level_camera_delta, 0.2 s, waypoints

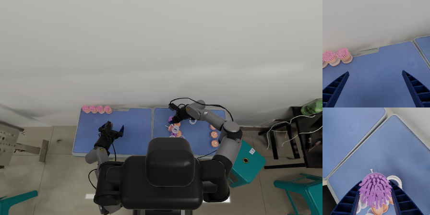R 71 1252 375, -49 87 0, 60 34 73, 50. L -330 1181 320, 19 56 81, 97 1 -23, 102. Camera 1364, -1 93 36, 100 1 0

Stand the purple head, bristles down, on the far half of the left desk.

R492478489490510510458 L555495494501515479464
